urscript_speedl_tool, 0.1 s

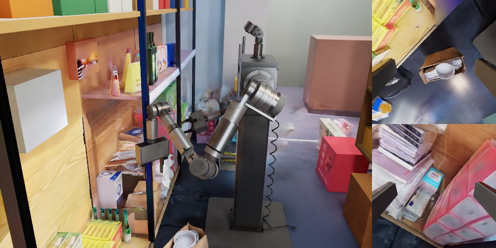R -21 760 2012, -93 38 -1, -19 -44 88, 80. L -150 725 1332, -1 100 2, 79 0 61, 80. Camera 1155, 0 34 94, 100 0 0

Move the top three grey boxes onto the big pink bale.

speedl(in_tool([0.219, -0.136, 0.115, 0.03, 0.23, -1.64]), a=5) # right
rq_move(0) # right
speedl(in_tool([0.000, 0.000, 0.000, 0.00, 0.00, 0.00]), a=5) # left
rq_move(0) # left
